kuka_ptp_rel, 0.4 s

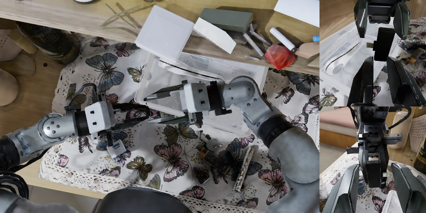R joints -90 -41 101 23 84 -38 66, 240 49 156, -38 91 -14, 92 39 5, 36. L joints -41 90 -71 -24 -59 -30 -18, 232 67 126, 40 -89 -20, -92 -40 -4, 16. Camera 148 12 832, 15 3 -99, 22 -98 0

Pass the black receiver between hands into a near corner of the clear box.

R: PTP_REL {A1 -0.09, A2 -0.20, A3 0.06, A4 -0.26, A5 -0.10, A6 0.18, A7 0.04}
R: GRIP(0.0)
L: PTP_REL {A1 0.02, A2 0.03, A3 0.04, A4 0.03, A5 -0.20, A6 0.04, A7 -0.08}
L: GRIP(0.0)
